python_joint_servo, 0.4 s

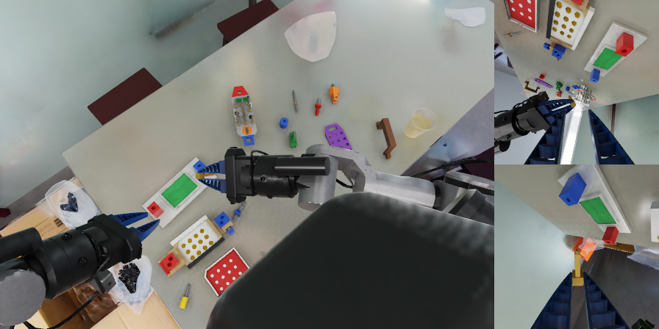R joints -1 -41 25 -122 -30 32 62, 398 -80 171, 70 54 -47, -72 55 -43, 14. L joints -41 58 -36 -105 97 61 -63, 377 68 220, 5 -68 -73, 90 35 -26, 30. Camera 142 -1 886, 28 -23 -93, -64 -76 0
right.servo_j([-0.012, -0.724, 0.430, -2.131, -0.524, 0.555, 1.080])
right.gripper.move(0.014)
left.servo_j([-0.724, 1.017, -0.634, -1.826, 1.698, 1.064, -1.105])
left.gripper.move(0.030)

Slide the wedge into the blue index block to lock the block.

right.servo_j([0.097, -0.441, 0.479, -2.142, -0.249, 0.398, 1.036])
right.gripper.move(0.000)
left.servo_j([-0.709, 1.021, -0.524, -1.763, 1.868, 1.079, -1.128])
left.gripper.move(0.028)
